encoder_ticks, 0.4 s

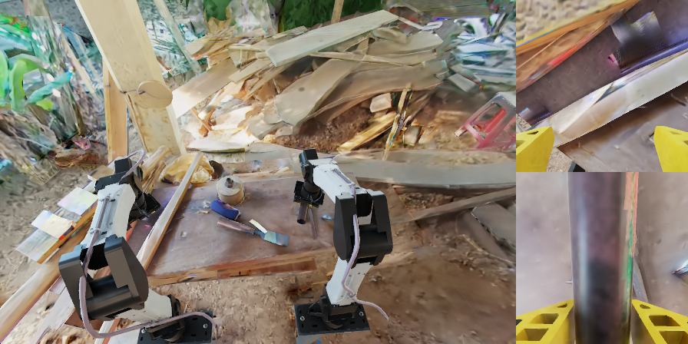R joints 3 101 73 -52 2 24, 359 -212 80, 18 -1 -98, -35 -94 -5, 33. L joints 16 87 72 -60 -12 -26, 297 353 146, 17 28 -94, 70 -71 -8, 71. Camera -117 -11 826, 65 -4 -76, -7 -100 -1
2084,3197,2883,1456,2067,2320,33,2228,3042,2870,1360,1907,1749,71

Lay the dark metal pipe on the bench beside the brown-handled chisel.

1887,3170,2762,1525,2016,1914,0,1924,3070,2857,1292,1847,1459,46
